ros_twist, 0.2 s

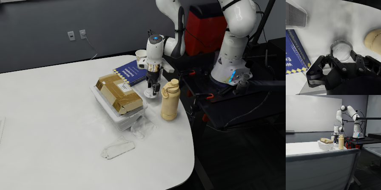R 379 -116 72, 2 3 -100, -12 99 2, 64. Camera 704 735 935, -21 -68 -70, -95 30 0

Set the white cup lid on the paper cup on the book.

twist: {linear: {x: 0.013, y: -0.079, z: 0.149}, angular: {x: -0.01, y: 0.01, z: 0.86}}
gripper: {position: 0.024}
